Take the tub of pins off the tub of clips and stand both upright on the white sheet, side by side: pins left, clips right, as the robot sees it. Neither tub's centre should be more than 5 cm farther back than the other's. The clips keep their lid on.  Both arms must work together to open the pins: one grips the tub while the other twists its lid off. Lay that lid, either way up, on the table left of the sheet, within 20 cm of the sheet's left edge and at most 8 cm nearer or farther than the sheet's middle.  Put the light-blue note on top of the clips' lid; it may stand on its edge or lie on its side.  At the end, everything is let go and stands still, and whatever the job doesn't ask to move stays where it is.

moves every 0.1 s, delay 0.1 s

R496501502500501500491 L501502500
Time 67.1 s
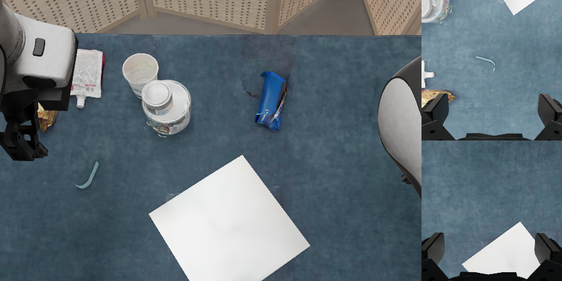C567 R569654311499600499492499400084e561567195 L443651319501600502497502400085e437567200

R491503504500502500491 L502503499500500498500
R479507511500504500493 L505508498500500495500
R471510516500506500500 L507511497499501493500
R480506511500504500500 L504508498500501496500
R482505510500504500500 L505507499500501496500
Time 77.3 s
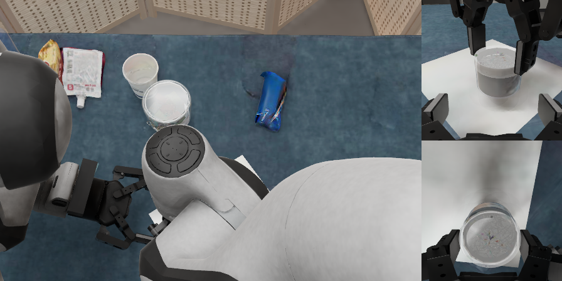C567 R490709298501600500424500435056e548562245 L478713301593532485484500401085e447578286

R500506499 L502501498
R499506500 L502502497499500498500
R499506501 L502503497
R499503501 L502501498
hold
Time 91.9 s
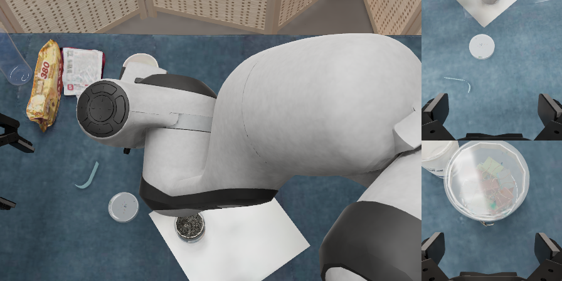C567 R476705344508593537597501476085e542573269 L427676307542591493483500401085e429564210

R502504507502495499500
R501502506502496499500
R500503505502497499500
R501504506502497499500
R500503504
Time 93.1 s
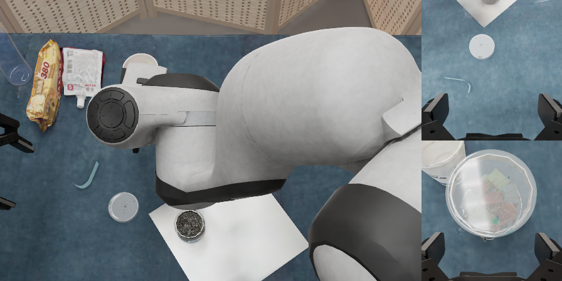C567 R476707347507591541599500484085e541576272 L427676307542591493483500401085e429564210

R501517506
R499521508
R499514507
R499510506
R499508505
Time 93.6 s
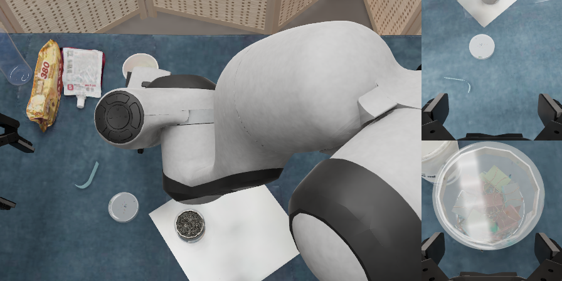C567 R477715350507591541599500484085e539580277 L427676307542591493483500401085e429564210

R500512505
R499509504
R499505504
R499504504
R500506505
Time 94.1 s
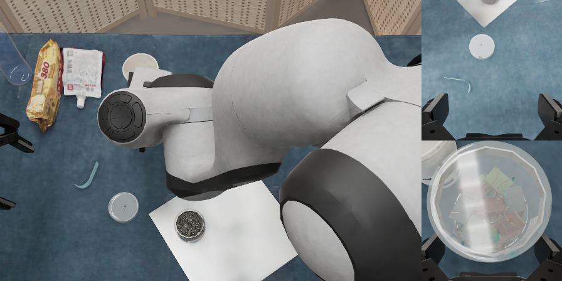C567 R477719352507591541599500483085e538582279 L427676307542591493483500401085e429564210

R500505505
R500504505
R500504504
R500504503
R499503502
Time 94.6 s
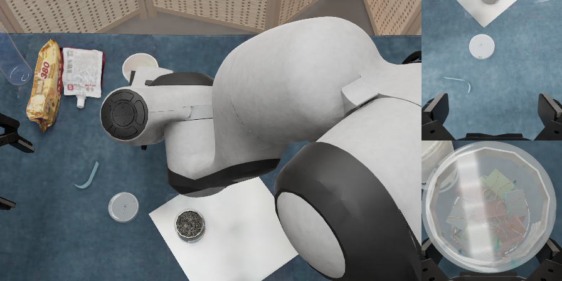C567 R478720354507591541599500483085e537583280 L427676307542591493483500401085e429564210

R499501501500499500475
R499500501500500500475
R499501500499500500477
R499501500499500500477
R499501500500500500477
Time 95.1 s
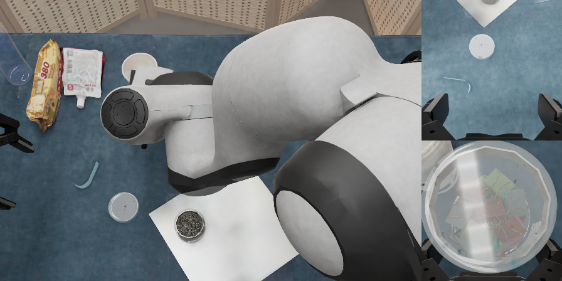C567 R477720354507591540599500484083e537584280 L427676307542591493483500401085e429564210

hold
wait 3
R501499499
R501497498
R504490493
R507484490500502500490
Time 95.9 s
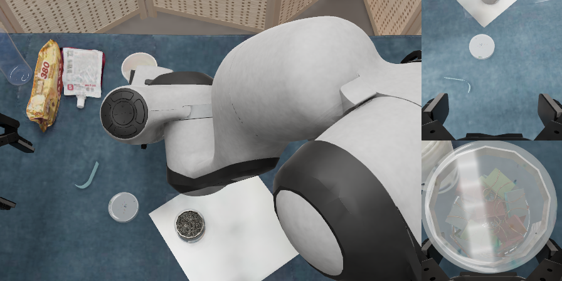C567 R478720353507591540599500484083e538582279 L427676307542591493483500401085e429564210

R512477484500507500490
R514475480500511500490
R517480473500514500490
R519484471500516500490
R514491481500511499490
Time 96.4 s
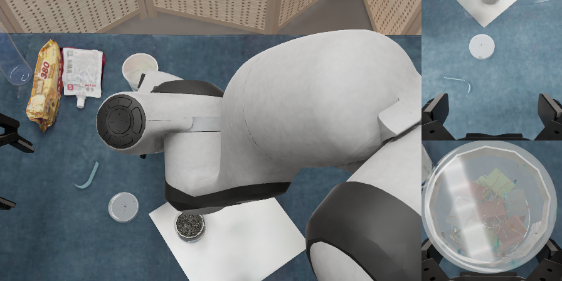C567 R486710341516591537592500462083e541574269 L427676307542591493483500401085e429564210

R513494481500511499490
R517496477501515500490
R516496477501511500490
R514494476501511500490
R517495475500515500490
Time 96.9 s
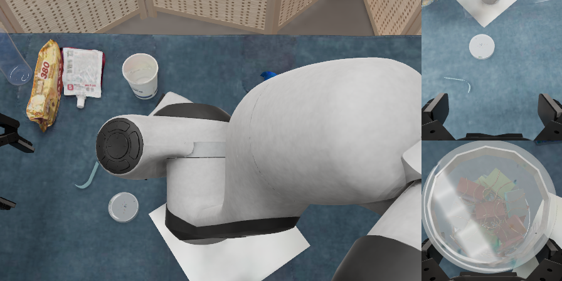C567 R492710331523591534583500444083e543569262 L427676307542591493483500401085e429564210

R516497477500511499490
R514495477501511500490
R517496475501515500490
R516497478500511500490
R514495477500511500490
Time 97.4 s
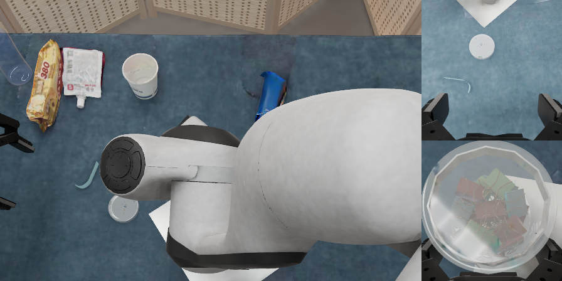C567 R501709317531591526566500424083e545566255 L427676307542591493483500401085e429564210

R517496475500515500490
R515497477500511499490
R514498477501511500490
R518500475501515501490
R515501479500511500490
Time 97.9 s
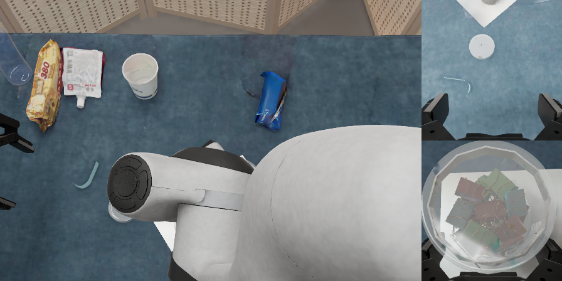C567 R508710306536591518546499411083e546564249 L427676307542591493483500401085e429564210

R510503482501509500490
R508507485501511500490
R512509483500510500490
R506504492500505500490
R502504497500503500490
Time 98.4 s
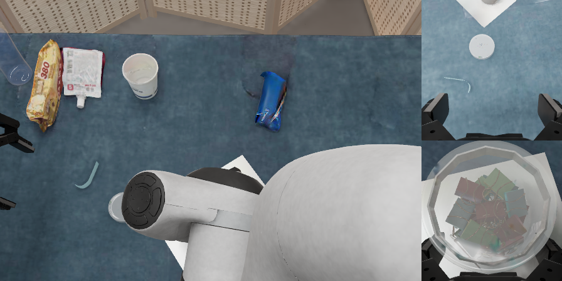C567 R513714298539591513532499405083e546564248 L427676307542591493483500401085e429564210

R503506497501504500490
R504509495500504500490
R503506497
R502503499501502500490
R502503500
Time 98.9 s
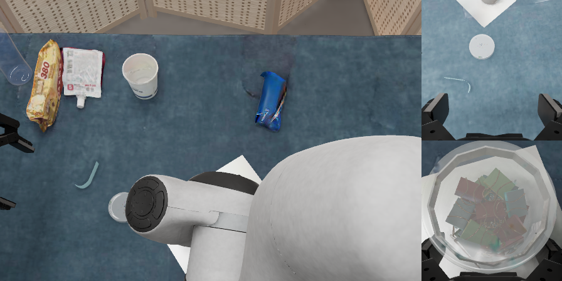C567 R514717296540591511527499404083e545565251 L427676307542591493483500401085e429564210

R501505500
R501506501
R500505502
R500503502
hold
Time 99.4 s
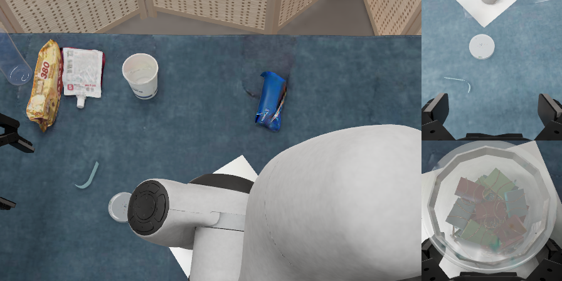C567 R514719296540591511527499404083e544565253 L427676307542591493483500401085e429564210

hold
hold
hold
R500500501500500501514 L501501501501502500500
L501503502501504501500
L503507504502508501500
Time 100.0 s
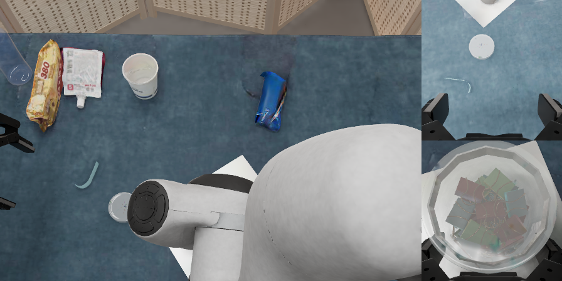C567 R514720296540591511527500404085e544566253 L427677308541591493481501402085e429564211

L503510505503512502500
R500498499 L504514507504516503500
R499497499 L504515508504518503500
R495491498 L505516508504518503500
R492487497 L504515509504518503500
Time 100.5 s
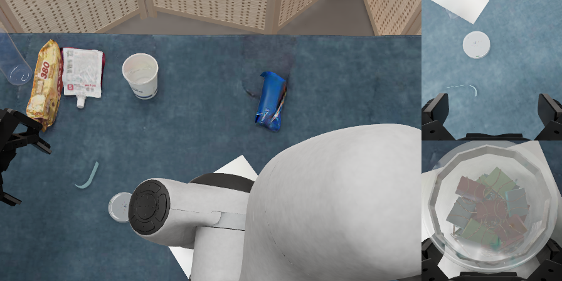C567 R513719296539591511527500404085e545565251 L429683310533594488452506412085e428562217

R489477496 L504514508505518502500
R489471495 L505515508504518502500
R495465496 L504516508504517503500
R502463497499500501500 L504515508504517503500
R505477498 L502509505503510502500
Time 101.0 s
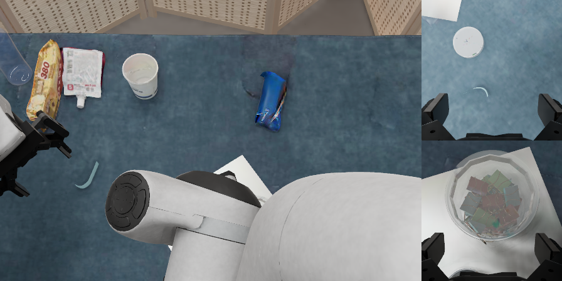C567 R509704295539592511527500404085e550561239 L432691314524596487425510434085e428561226

R513481500499500503500 L502508504502509501500
R520481502498500504500 L502509505503513502500
R521477504499500505500 L503511506503511502500
R522479502499500505500 L503511506503510502500
R525484501497500505500 L503510505503512502500
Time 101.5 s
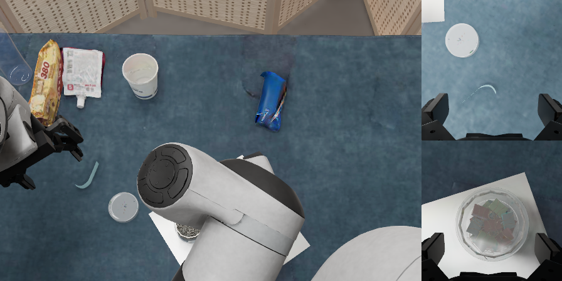C567 R518694297533594510527501404085e560560222 L434695316519597488414510451085e429560232

R528482504497500505500 L503511505503512502500
R530482505498500505500 L503511506503512502460
R529485503499500505500 L502511506503513502460
R530487504498500506500 L503510505503512502464
R531487504498500506500 L503511505503511502474
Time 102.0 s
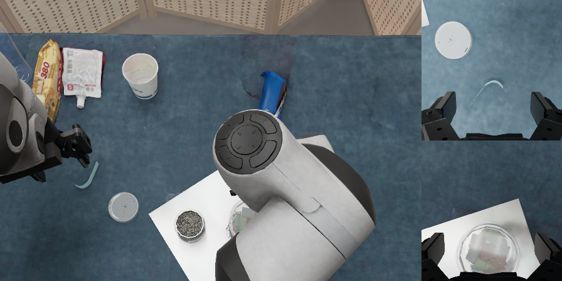C567 R535684300522597507527500404085e570563208 L436700319512599490404509475057e430560238

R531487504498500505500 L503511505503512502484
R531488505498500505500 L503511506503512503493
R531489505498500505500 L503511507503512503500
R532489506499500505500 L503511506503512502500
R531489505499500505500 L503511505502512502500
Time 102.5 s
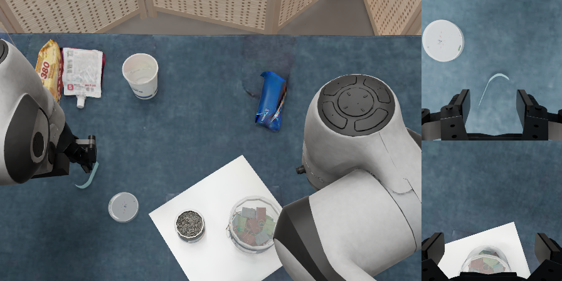C567 R550679304514599504527500404085e575566200 L437705322507600493400506496045e433560244

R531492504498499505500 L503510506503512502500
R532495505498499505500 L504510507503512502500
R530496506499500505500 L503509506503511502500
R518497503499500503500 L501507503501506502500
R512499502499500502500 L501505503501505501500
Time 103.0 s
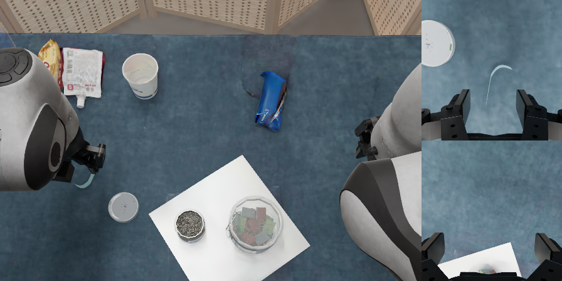C567 R565676306506600502527501404085e577567196 L439709324502600497401503516045e436561249

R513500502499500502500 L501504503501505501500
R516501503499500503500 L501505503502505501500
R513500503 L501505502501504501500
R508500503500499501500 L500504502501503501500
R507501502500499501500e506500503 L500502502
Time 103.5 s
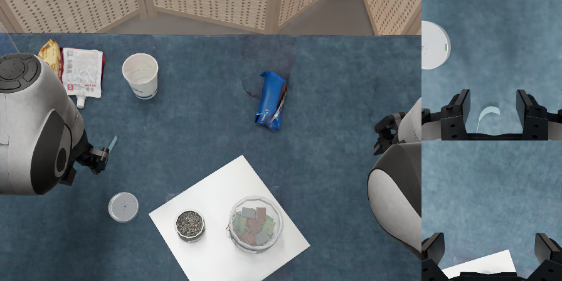C567 R572676307503600501527501404085e577567197 L440711325501600499403501524045e437561251

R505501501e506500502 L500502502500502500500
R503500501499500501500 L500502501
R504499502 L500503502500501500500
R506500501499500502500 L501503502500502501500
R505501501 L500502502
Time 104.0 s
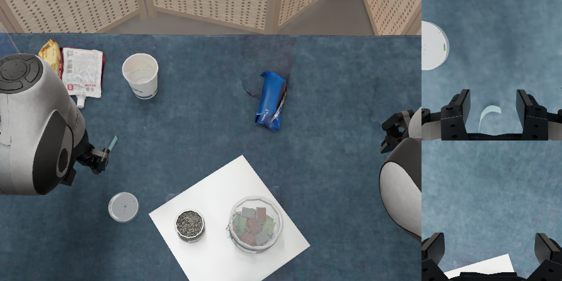C567 R575677308501600500527500404085e578567198 L440711326501600500404501527045e437561252

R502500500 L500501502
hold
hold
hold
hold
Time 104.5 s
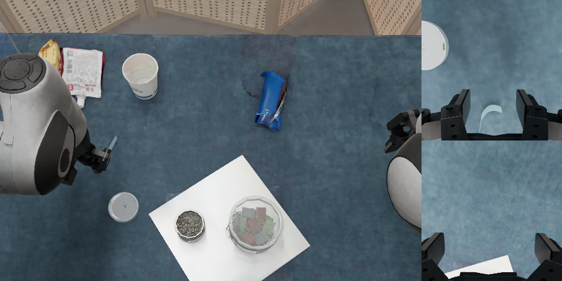C567 R576677308500600500527500404085e579567199 L440711326500600500404500527045e438561253

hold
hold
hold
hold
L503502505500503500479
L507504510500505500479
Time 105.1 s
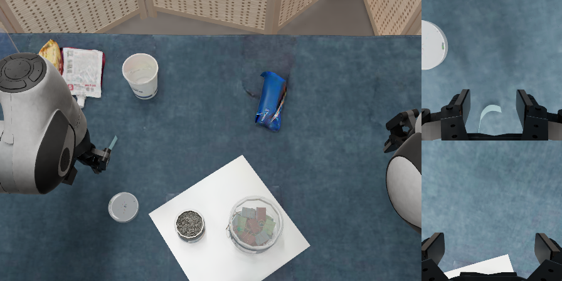C567 R575676308500600500527500404085e579567199 L440712327500600499404500529041e439562255

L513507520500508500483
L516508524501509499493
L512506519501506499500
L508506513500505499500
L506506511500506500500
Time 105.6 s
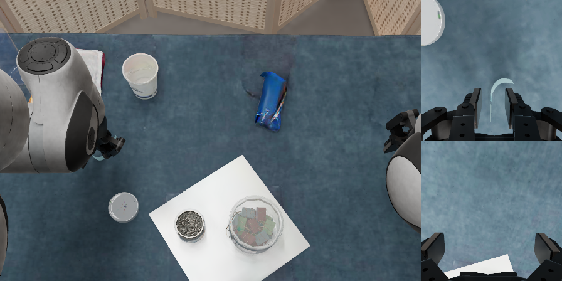C567 R575676308500600500527500404085e579567199 L446715336500600500409500541024e445565263

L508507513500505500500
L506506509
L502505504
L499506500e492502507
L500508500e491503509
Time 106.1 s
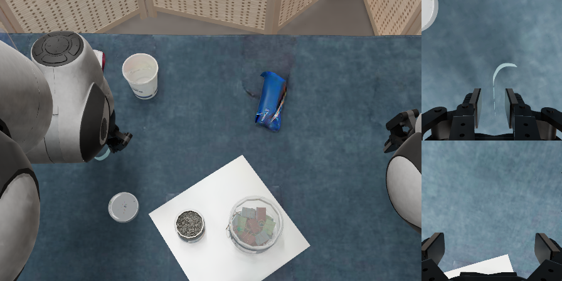C567 R575676308500600500527500404085e579567199 L449719339500600499411500545024e447567268

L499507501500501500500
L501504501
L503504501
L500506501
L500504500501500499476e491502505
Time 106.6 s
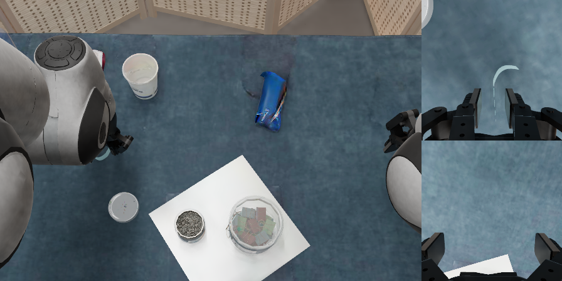C567 R575676308500600500527500404085e579567199 L449722339500600499411501546022e445568271

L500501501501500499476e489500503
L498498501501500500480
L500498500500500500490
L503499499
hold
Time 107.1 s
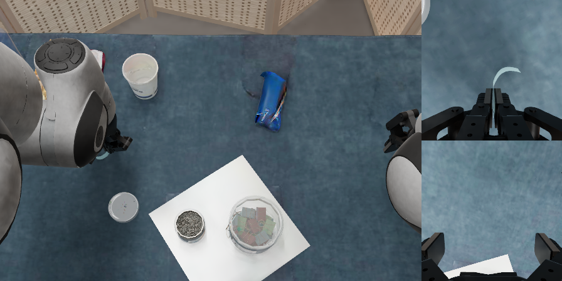C567 R575676308500600500527500404085e579567199 L449722340501600500411501545002e443568272

hold
hold
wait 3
L500497500
L500493500
L504483498500501500498
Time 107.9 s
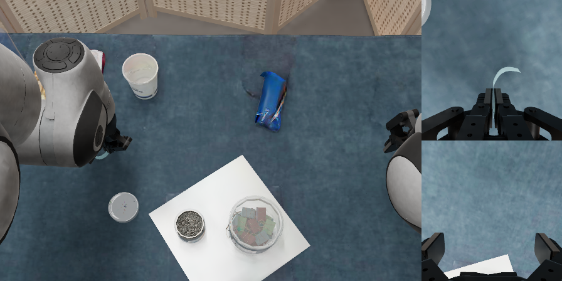C567 R575676308500600500527500404085e579567199 L449719339501600500411501546002e443567268

L507476495500502500498
L517472489500504501498
L524474485500505501498
L530482483500505501498
L529489484500505500498
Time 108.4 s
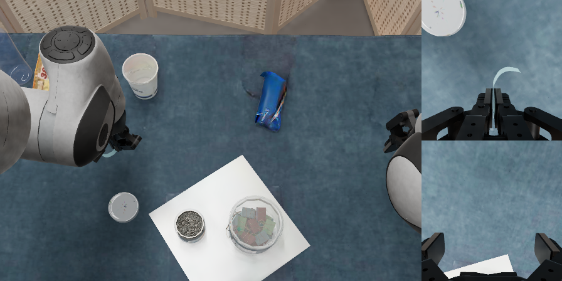C567 R575676308500600500527500404085e579567199 L460707333500600500415500553002e443562256

L525494486500504500498
L526494485500504500498
L528493484500504500498
L529493484500503500498
L528494485500504500498
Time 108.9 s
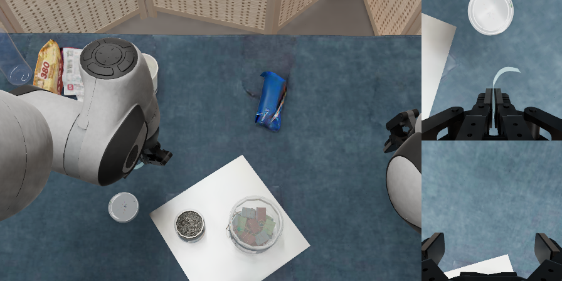C567 R575676308500600500527500404085e579567199 L473704326500600500419501559002e444561248

L528494484500504500498
L528494484500504500498
L529493484500504500498
L529493484500504500498
L528493485500504500498
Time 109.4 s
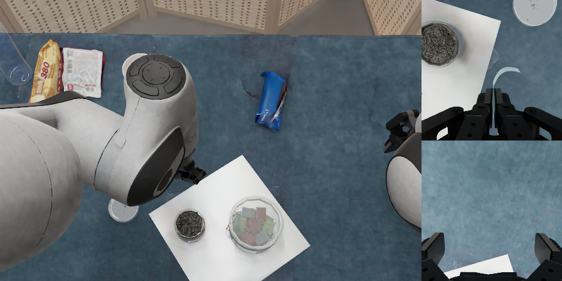C567 R575676308500600500527500404085e579567199 L490700316500600500426500567002e446560242

L528494485500504500498
L529494485500504500498
L529494484500503500498
L529496484500503500498
L529498485500504500498
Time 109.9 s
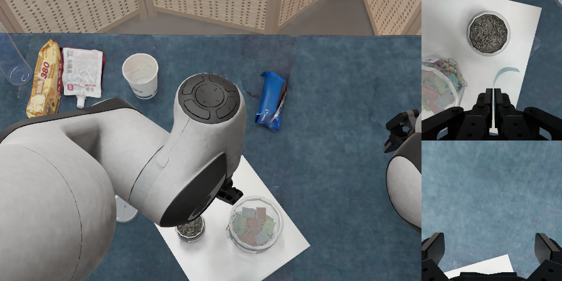C567 R575676308500600500527500404085e579567199 L504698308500600500431500573002e448560240

L529500485500504500498
L529503485499504500498
L526505487499504500498
L523506490
L516504494501501500498
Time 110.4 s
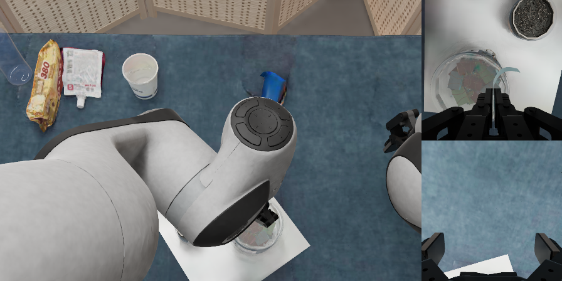C567 R575676308500600500527500404085e579567199 L518699300500600499436501577002e451561242

L511505496501502500498
L510506496
L511507495500501500498
L509505497
L506503499
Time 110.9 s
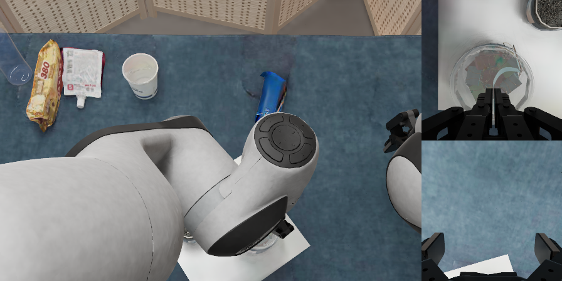C567 R575676308500600500527500404085e579567199 L522701298500600499438501578002e454561245

L504505500500501500498
L504508500
L503508500
L502506501
L502504501
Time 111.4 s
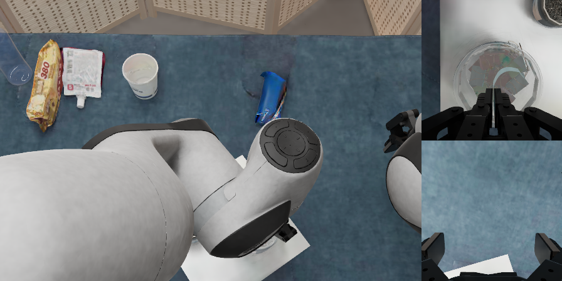C567 R575676308500600500527500404085e579567199 L523704297500600499439501579002e455562247

L501503501
L501502501
hold
hold
hold
hold
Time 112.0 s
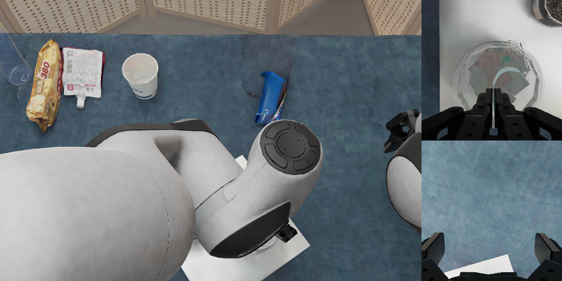C567 R575676308500600500527500404085e579567199 L523704297500600499439501579002e455562247

hold
hold
hold
hold
L500500500500500500528
L500500500500500500528
